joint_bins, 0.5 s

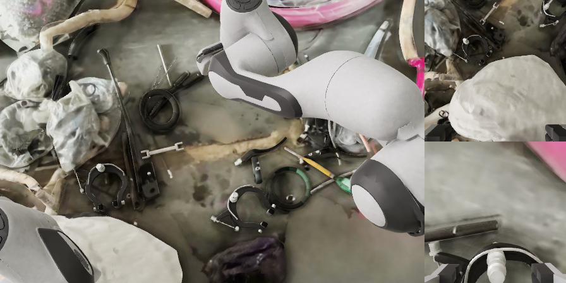R joints 7 53 3 -82 -4 133 56, 707 -107 55, -2 -1 -100, 1 -100 1, 59. L joints 27 -15 -9 -140 -3 125 125, 429 367 314, 0 0 -100, -87 -50 0, 77. Camera 284 145 1176, 23 -10 -97, -40 -92 0

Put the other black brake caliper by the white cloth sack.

128 128 128 128 128 128 128 195 128 128 128 128 128 128 128 255
